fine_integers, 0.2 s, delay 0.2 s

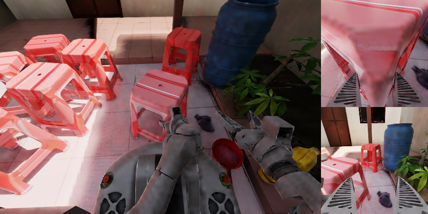R 350 -266 468, 94 0 -33, 0 -100 -2, 119. L 466 -25 248, 69 16 -71, 23 -97 0, 98. Base. Head 0 50. Camera 40 26 881, 64 0 -77, 0 -100 0
35000,-26602,46817,-25535,253,-18036,11853,46584,-2459,24768,-28060,-3255,-11582,9821,0,0,0,0,8792

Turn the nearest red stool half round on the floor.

35003,-26601,46838,-25536,255,-18035,11853,46853,-2270,24601,-28004,-3247,-11658,5918,-7,-5,-1,0,8795
